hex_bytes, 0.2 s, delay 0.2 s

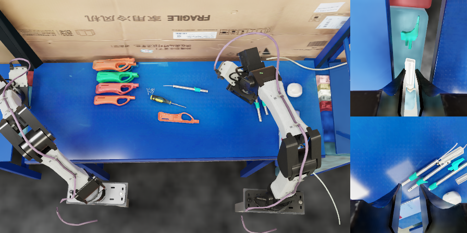R 252 1225 423, -14 97 21, 51 -11 85, 27. L -573 1340 423, -13 92 38, 99 13 3, 14. Camera 1326, 0 96 27, 100 0 0

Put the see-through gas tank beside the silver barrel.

6CA85C76B7B284299EAE9831821784800800800FFF
